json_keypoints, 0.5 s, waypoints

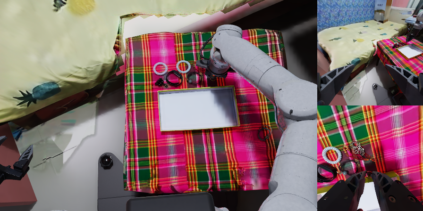R 491 -219 55, 0 0 -100, -26 -96 0, 18. L 256 403 261, 75 -33 -57, -38 -92 3, 79. Camera 86 14 1169, 27 -2 -96, -8 -100 0
{"right": {"points": [490.5, -218.5, 175.1, 495.7, -200.7, 55.0, 485.7, -237.1, 55.1]}, "left": {"points": [166.0, 443.0, 329.4, 237.3, 357.6, 262.6, 275.2, 448.8, 259.5]}}

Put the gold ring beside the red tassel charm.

{"right": {"points": [490.7, -218.5, 147.8, 493.9, -207.7, 27.7, 487.8, -230.3, 27.8]}}
